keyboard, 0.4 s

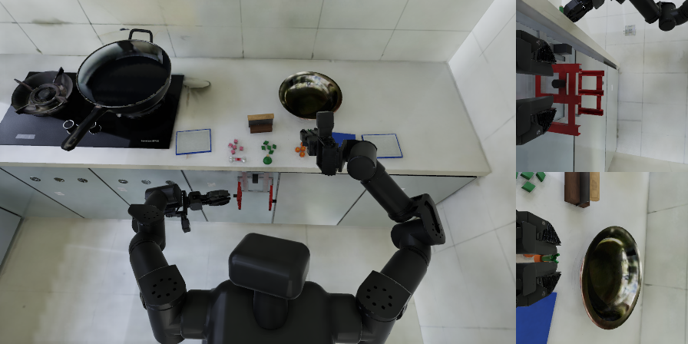R 193 873 629, -8 57 81, 99 0 11, 9. L -131 1126 472, 99 3 15, -2 100 -3, 28. Camera 961, 0 88 47, 100 0 0

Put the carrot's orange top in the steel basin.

R> d17 r19 w104 e2 x9 L> a43 r44 s9 k9 q11 j2 z5
